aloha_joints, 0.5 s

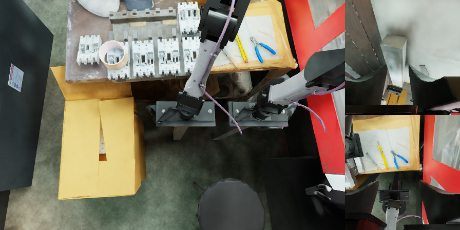R joints -11 86 111 -88 -5 -10, 274 -187 306, 46 0 -89, 0 -100 0, 87. L joints -20 119 84 -64 -13 -25, 303 55 25, -6 27 -96, 6 -96 -27, 45. Camera -187 218 795, 22 -3 -98, -1 -100 3
[-0.351, 2.072, 1.469, -1.122, -0.232, -0.438, 0.51, -0.191, 1.503, 1.946, -1.543, -0.086, -0.179, 1.00]

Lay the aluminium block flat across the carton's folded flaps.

[-0.355, 2.077, 1.470, -1.125, -0.226, -0.441, 0.42, -0.191, 1.503, 1.946, -1.543, -0.086, -0.179, 1.00]
